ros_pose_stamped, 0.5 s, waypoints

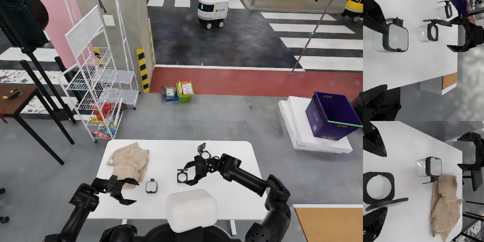R 448 8 131, -1 77 -64, 100 2 0, 92. L 329 276 134, 2 -87 -50, -100 -2 0, 92. Camera -63 33 1251, 66 0 -75, 2 -100 2
right_pose: {position: {x: 0.4479, y: 0.0085, z: 0.1313}, orientation: {x: -0.634, y: -0.648, z: -0.296, w: 0.301}}
right_gripper: {position: 0.0924}
left_pose: {position: {x: 0.3286, y: 0.2763, z: 0.1337}, orientation: {x: 0.619, y: -0.605, z: 0.357, w: 0.349}}
left_gripper: {position: 0.0924}

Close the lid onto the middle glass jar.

right_pose: {position: {x: 0.4139, y: 0.0079, z: 0.1053}, orientation: {x: -0.635, y: -0.646, z: -0.297, w: 0.302}}
right_gripper: {position: 0.0919}
left_pose: {position: {x: 0.3287, y: 0.2763, z: 0.1329}, orientation: {x: 0.620, y: -0.606, z: 0.357, w: 0.348}}
left_gripper: {position: 0.0916}
